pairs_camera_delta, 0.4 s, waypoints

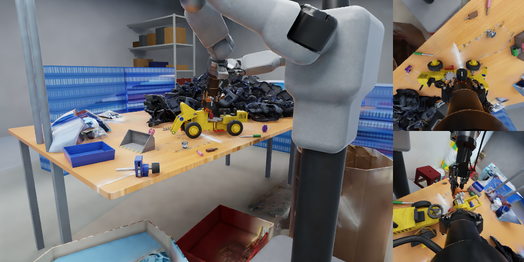R 50 -110 1208, -45 76 -47, -87 -48 6, 0. L 51 -96 1138, -14 74 65, -97 3 -24, 32. Camera 295, 0 -97 -23

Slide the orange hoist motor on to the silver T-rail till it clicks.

R: position x=+0 y=+0 z=+0 rotation rx=+0.1 ry=-0.1 rz=+0.0 | L: position x=+0 y=-2 z=+1 rotation rx=+0.0 ry=+0.0 rz=+0.1 grip=-32
